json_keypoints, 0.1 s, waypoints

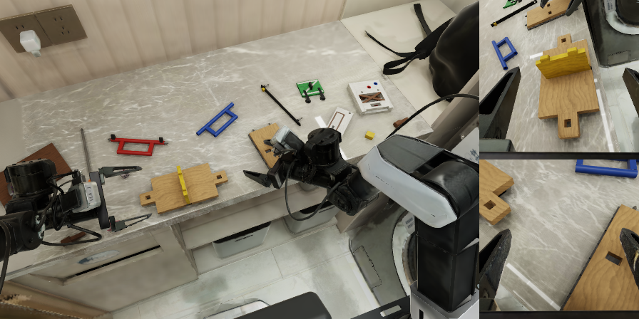R 435 -155 44, 70 60 -39, 64 -77 -1, 95. L 395 114 114, 7 -97 -25, -94 2 -35, 92. Camera 81 10 675, 49 -16 -85, -31 -95 0
{"right": {"points": [350.4, -226.5, 90.4, 397.5, -110.9, 44.0, 471.8, -199.2, 43.0]}, "left": {"points": [385.7, 230.1, 143.9, 342.3, 115.0, 95.0, 447.0, 113.2, 133.7]}}

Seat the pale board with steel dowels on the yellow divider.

{"right": {"points": [336.0, -234.0, 90.6, 408.6, -132.4, 44.8, 460.7, -234.3, 44.4]}, "left": {"points": [386.9, 230.1, 143.1, 342.4, 115.2, 94.4, 447.7, 112.9, 132.6]}}
